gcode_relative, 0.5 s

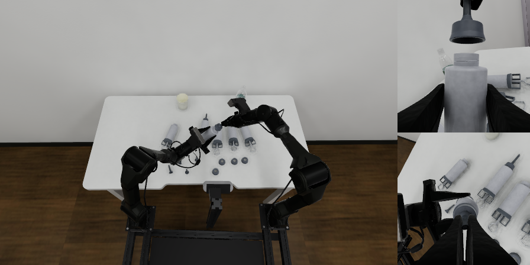R 340 -76 278, 26 61 -75, 48 -75 -45, 5. L 344 -18 192, 61 -79 -9, -77 -56 -31, 43. Camera -164 45 1079, 50 -1 -87, -1 -100 0

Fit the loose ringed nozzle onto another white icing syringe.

T1 G91 G1 X2.0 Y5.4 Z-11.5 A0.0 B-0.4 C0.3 S0.0
T2 G91 G1 X0.0 Y0.0 Z0.0 A0.0 B0.0 C0.0 S31.4
